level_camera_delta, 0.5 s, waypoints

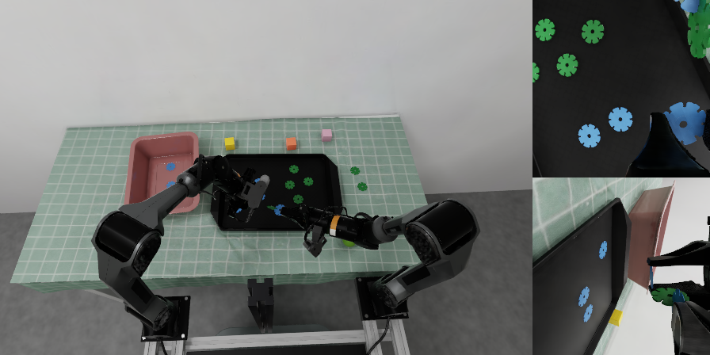R 47 792 337, -87 30 38, -34 -94 -3, 1. L -48 818 384, 40 92 4, -38 21 -90, 31. Camera 932, -1 87 49, 100 1 0

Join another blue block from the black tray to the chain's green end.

R500500500500500500499 L506492498500502499494
